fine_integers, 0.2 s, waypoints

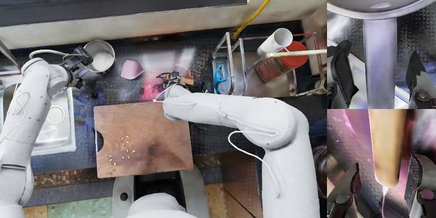R 521 -112 29, 59 -5 -81, -76 32 -57, 47. L 557 279 60, 26 -6 -96, -77 -61 -17, 51. Camera 301 -33 889, 10 -3 -99, -11 -99 2
52117,-11237,2927,-15033,21233,-5470,4686,55666,27916,6017,-27362,13584,-4040,5112

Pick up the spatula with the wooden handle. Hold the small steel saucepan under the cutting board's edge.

52138,-11207,2450,-15069,21170,-5426,0,55633,27929,6042,-27366,13585,-4058,0
